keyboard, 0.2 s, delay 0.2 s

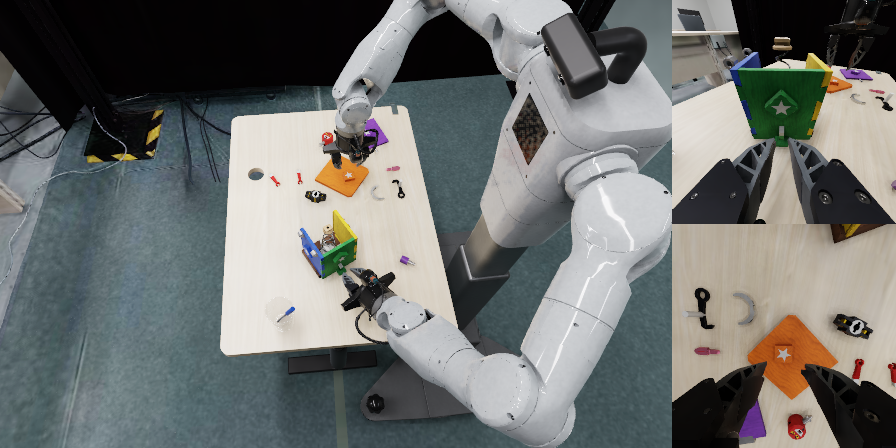R 32 996 786, -1 100 0, -97 -1 -23, 49. L 30 1012 442, -48 50 73, 84 -1 55, 15. Camera 1071, 0 86 50, 100 0 0

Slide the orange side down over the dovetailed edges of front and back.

R> f12 x1 L> x1
